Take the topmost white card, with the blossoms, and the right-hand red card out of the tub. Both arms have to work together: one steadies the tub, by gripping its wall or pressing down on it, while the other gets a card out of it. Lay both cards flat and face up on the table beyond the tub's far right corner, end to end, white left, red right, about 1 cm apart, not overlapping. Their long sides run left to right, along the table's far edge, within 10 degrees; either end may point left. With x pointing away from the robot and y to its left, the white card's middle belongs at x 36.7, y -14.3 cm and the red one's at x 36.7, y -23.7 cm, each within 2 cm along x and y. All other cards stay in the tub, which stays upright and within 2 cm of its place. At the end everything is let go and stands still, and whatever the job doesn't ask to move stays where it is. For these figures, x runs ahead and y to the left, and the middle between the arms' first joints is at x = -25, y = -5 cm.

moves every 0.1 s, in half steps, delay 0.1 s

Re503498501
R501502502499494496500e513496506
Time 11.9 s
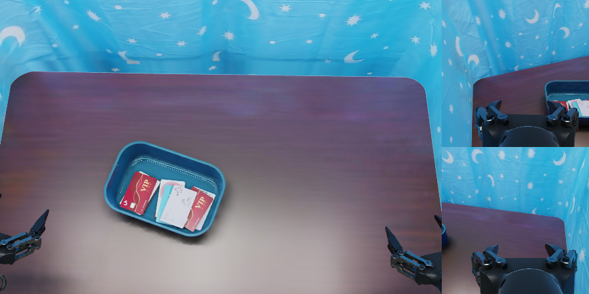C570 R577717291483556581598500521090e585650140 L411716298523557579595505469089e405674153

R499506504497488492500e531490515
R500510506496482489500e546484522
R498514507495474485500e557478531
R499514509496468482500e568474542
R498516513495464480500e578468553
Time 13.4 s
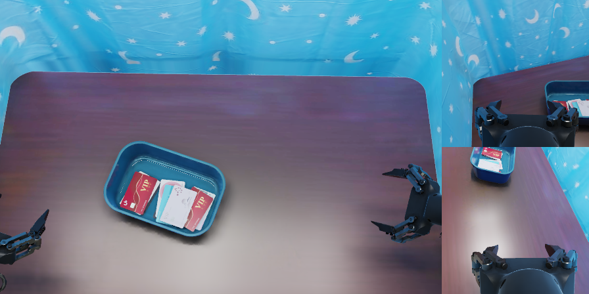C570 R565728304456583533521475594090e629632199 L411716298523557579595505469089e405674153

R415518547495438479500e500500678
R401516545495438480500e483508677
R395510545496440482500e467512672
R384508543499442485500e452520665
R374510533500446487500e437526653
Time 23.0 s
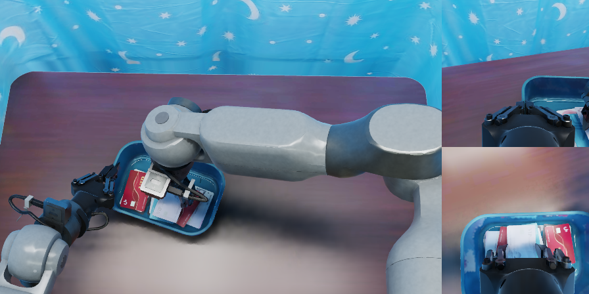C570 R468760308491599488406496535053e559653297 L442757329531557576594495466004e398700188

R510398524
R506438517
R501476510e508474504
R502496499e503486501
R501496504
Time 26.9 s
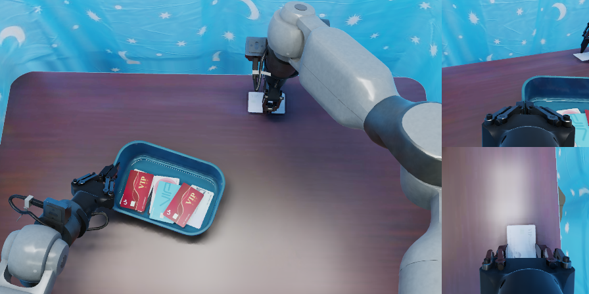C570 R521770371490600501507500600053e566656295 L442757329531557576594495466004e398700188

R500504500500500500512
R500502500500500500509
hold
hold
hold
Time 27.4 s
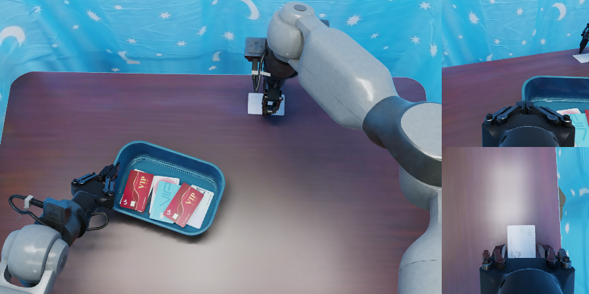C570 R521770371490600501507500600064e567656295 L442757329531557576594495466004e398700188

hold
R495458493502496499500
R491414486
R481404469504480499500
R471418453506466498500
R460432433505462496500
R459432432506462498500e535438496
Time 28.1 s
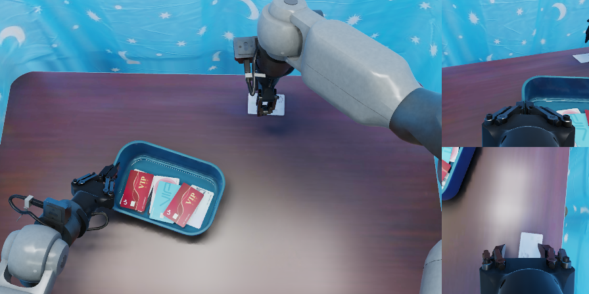C570 R514753362491600502490497599064e576646295 L442757329531557576594495466004e398700188

R455444427506462498500e527444497
R457454426505460496500
R450474416505460496500
R446486413506462498500
R443494408506462498500
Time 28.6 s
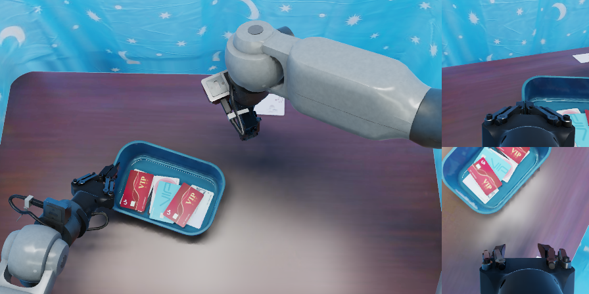C570 R501743342492600504456493590064e580636294 L442757329531557576594495466004e398700188

R443494410505462496500
R441492408505460496500
R439492409506460498500
R438494407504460499500
R438494407503460497500
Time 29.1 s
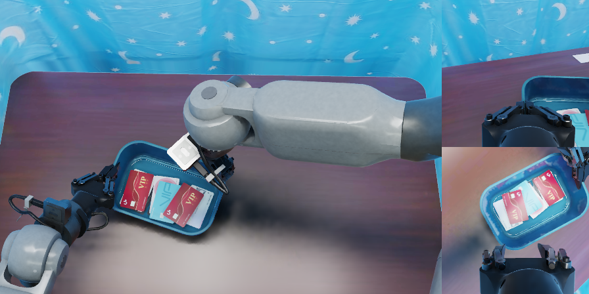C570 R486741320492600506429490569064e576633296 L442757329531557576594495466004e398700188

R453494432504468499500
R468496452504478499500
R487498475502490499500
R492500482502494499500
R498500494
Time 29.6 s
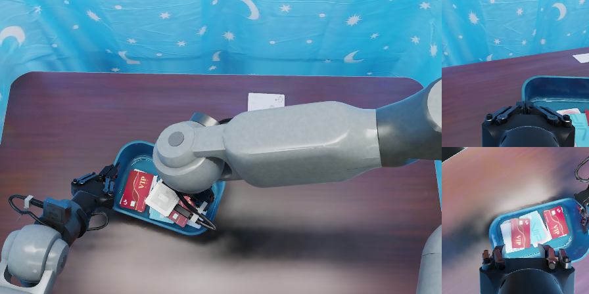C570 R477740306492599506416489553064e569632299 L442757329531557576594495466004e398700188

hold
hold
hold
R498544505496498501500
R495590510492498503500
R499606504492502501500
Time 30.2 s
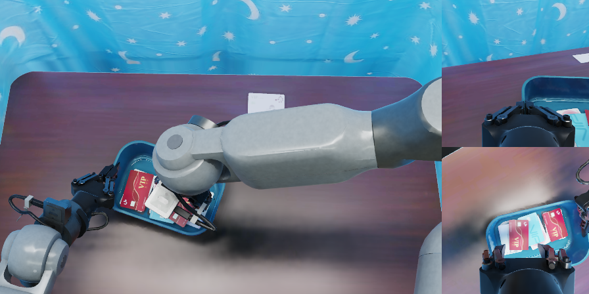C570 R476745307490599506415489551064e568634299 L442757329531557576594495466004e398700188

R498592501
R497568497
R497554497e493550492
R497534497e499540492
R497522492
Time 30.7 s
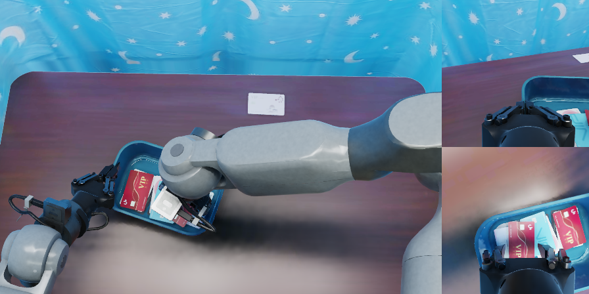C570 R475764308490599504415490552064e565646298 L442757329531557576594495466004e398700188

R499510498
hold
hold
hold
R496504501
R497508503499498503500
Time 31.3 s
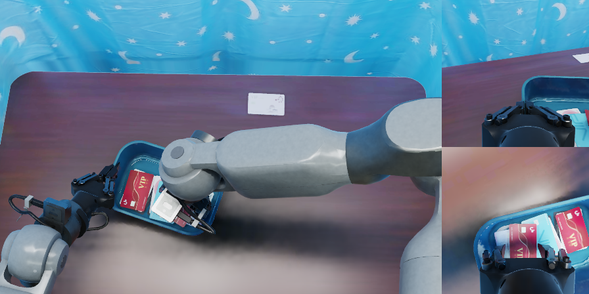C570 R475766308490599503416490553064e565649297 L442757329531557576594495466004e398700188

R496510501
R501512502
R503512501e506522494
R502512499e506524492
R501512496
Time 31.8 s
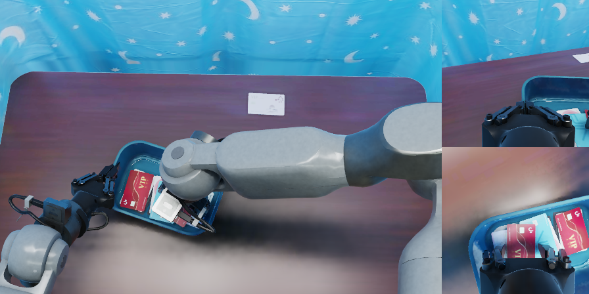C570 R474768308489599503415489551064e565652297 L442757329531557576594495466004e398700188

R500500500
R500500500
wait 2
R502502499500500500494
R502502499500500500494
R502502499500500500488
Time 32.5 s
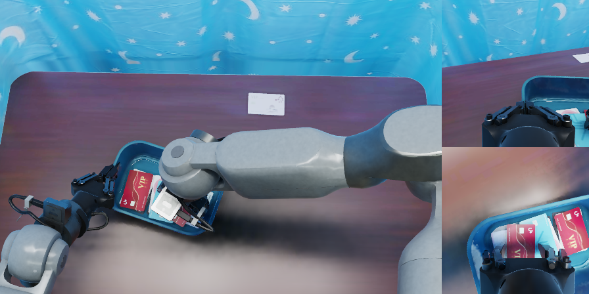C570 R474768309489599503415489552063e565653297 L442757329531557576594495466004e398700188

R502502499500500500488
R503502497500500500488
R505502496500500500490
R505504496499500498491
R504504499499500498494
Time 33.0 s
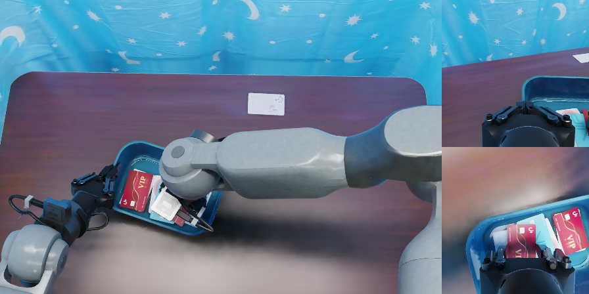C570 R473768309488599503415488551053e565653296 L442757329531557576594495466004e398700188

R504502499499500498494
R506488498500500500504
R508474499
R511436507
R511404513
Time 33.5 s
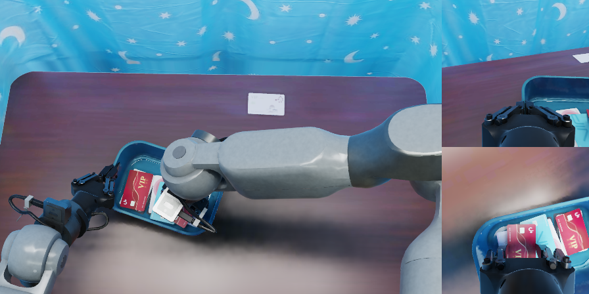C570 R475765307489599502415490551053e566651297 L442757329531557576594495466004e398700188

R508388518
R510388518
R505430515e520474497
R498472513e509498497
R498496501
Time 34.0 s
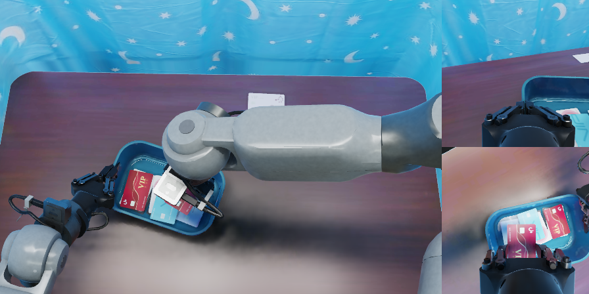C570 R477744310489599503415489551053e573640297 L442757329531557576594495466004e398700188

R498496501
R497496503
R497496503
R498496501
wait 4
R534500531499516498500
R567500559497532497500
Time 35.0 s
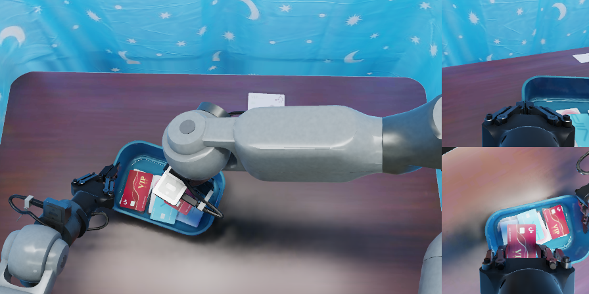C570 R478744310489599503416489553053e574641296 L442757329531557576594495466004e398700188

R586500576497540497500
R586500578497540497500
R586500576497538497500
R584500577497538499500 Le482492504
R585500574497538499500 Le479490505
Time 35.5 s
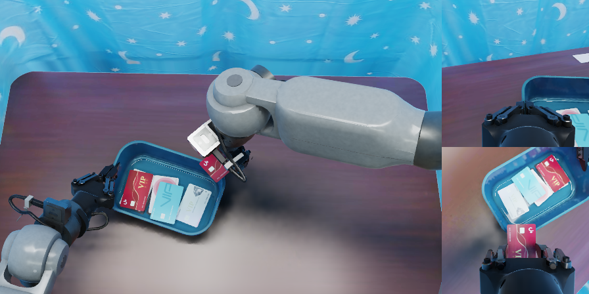C570 R498744328492600503437493577053e584640292 L442757329531557576594495466004e398700188

R587500574497540497500
R584504572497540497500e514490493 L500500500500500500528
R583508573497538497500e509490497 L500500500500500500528
R586518576499536496500 L502500499500500500520
R586526572497536497500 L502500499500500500505e479490507
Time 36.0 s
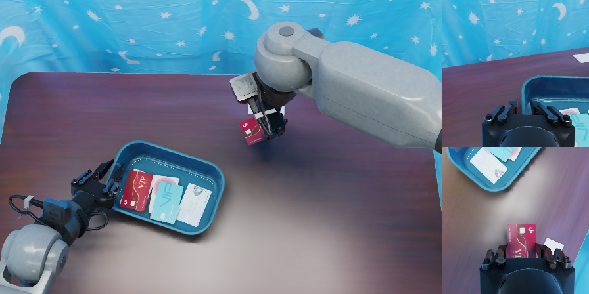C570 R518745347496600503466496594053e588639290 L441757329531557576594496466028e395699188

R585536568497536497500 L499466490500500500505e471478495
R581538569497534497500 L493434479500500500505
R574540565496534499500 L489420470511500496533
R571540564496536499500 L484424461519500493531
R552562547497524499500 L489454462513500494531
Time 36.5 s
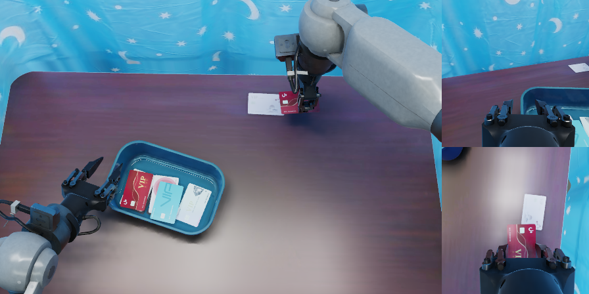C570 R540753365498600501497499600053e585644291 L440745325532552579594496465053e391693183

R529584530499512498500 L491468475509498497516
R507574508 L497480484506498498512e488476483
R495552498 L498490488502500499506e487482492
R491530499 L498496494
R493522498
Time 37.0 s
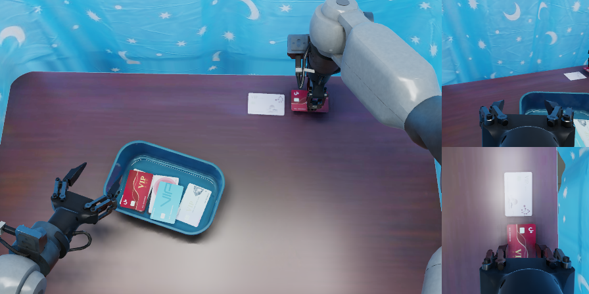C570 R546767370500600500506500600053e578652292 L438738320532547582594496466079e389687175

R496514499
R496510499
R496506499501500502514
R494504500501500502512
R496502499498498501509e495494504
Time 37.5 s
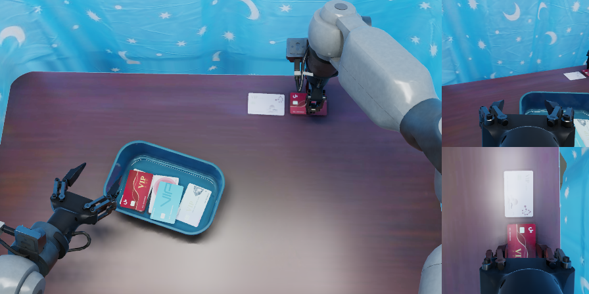C570 R546769370499600500506500600059e576654292 L438738320533547582594496465080e389686175

R497502499e495494504
hold
hold
hold
R499460496
R501418491
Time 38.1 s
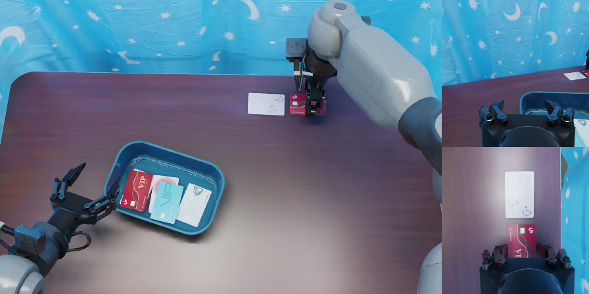C570 R545769369499600499505501600064e577652292 L438738320532547582594496465080e389686175

R510396486503500501512
R519398476503502501512
R519426476500502500511
R514448485500500500505
R507472489
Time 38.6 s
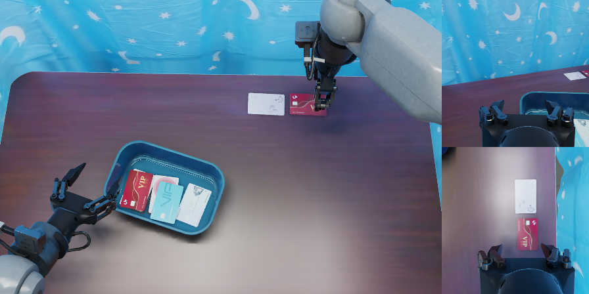C570 R547748365499600500506500600077e588641289 L438738320532547582594496465080e389686175

R506484494e509472497
R507494495e504478501
R508496499
hold
hold
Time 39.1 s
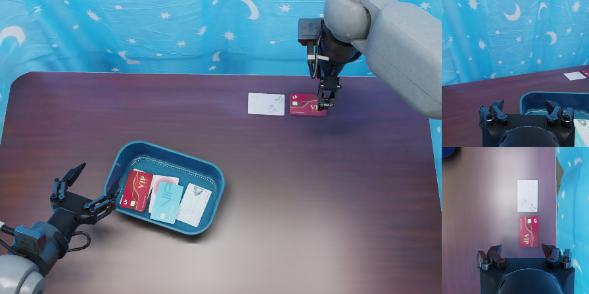C570 R547745364499600500505500600078e590637289 L438738320532547582594496465080e389686175

hold
hold
hold
hold
hold
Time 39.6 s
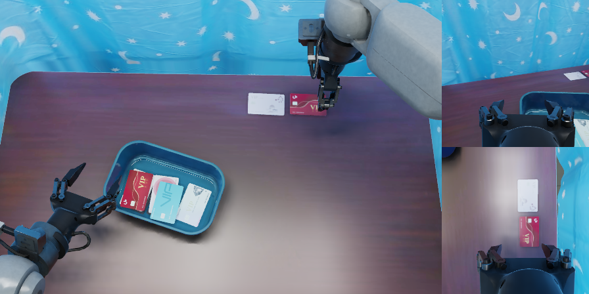C570 R548745364499600500505500600078e590637289 L438738320532547582594496465080e389686175

hold
hold
hold
hold
hold
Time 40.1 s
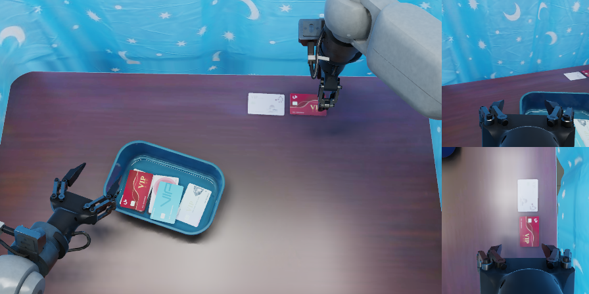C570 R548745364499600500506500600078e590637289 L438738320532547582594496465080e389686175

done
